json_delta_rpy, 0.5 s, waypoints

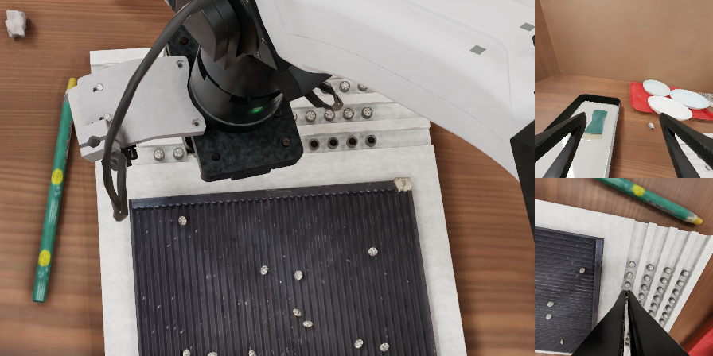R 269 -4 35, -2 11 -99, 96 28 1, 5. L 243 265 178, 100 5 -9, 6 -99 11, 95. Camera 4 8 730, 33 -7 -94, 1 -100 7

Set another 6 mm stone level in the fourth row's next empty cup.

{"right": {"position": {"x": -1.5, "y": 4.2, "z": 1.6}, "rotation": {"roll": 1.5, "pitch": 0.9, "yaw": -0.4}, "grip": 0.01}, "left": {"position": {"x": 0.0, "y": 0.0, "z": 0.4}, "rotation": {"roll": 0.0, "pitch": -0.1, "yaw": 0.0}}}
